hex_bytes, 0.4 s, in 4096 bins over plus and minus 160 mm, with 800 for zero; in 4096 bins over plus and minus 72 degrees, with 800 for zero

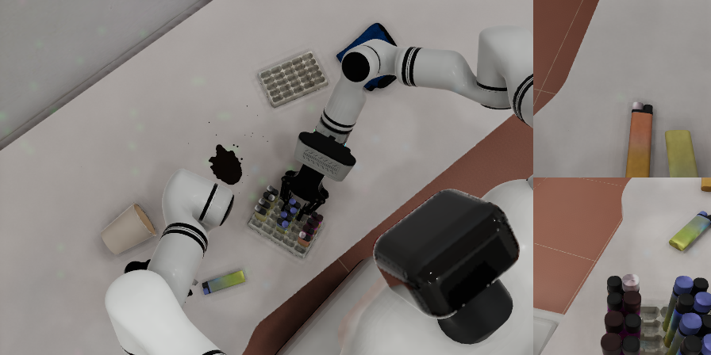R 51 1182 251, -33 76 -55, -86 0 51, 26. L -184 1151 88, -29 89 -34, -80 -3 60, 22. Camera 1203, 0 97 26, 100 0 0

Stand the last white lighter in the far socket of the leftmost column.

8008008008008008009296CF7495ED71E5A7789FFF
